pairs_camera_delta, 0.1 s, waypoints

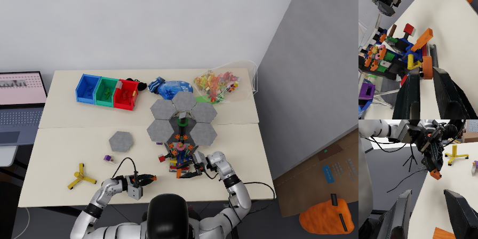R 5 215 933, -95 31 -9, -30 -76 57, 35. L -116 247 956, 89 -9 46, -5 96 29, 12. Camera 1102, 1 -47 -88

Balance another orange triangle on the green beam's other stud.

R: position x=-4 y=+1 z=+0 rotation rx=-0.1 ry=+0.1 rz=-0.5 grip=-1 | L: position x=+35 y=-13 z=-16 rotation rx=+13.9 ry=+6.9 rz=+9.7 grip=-12
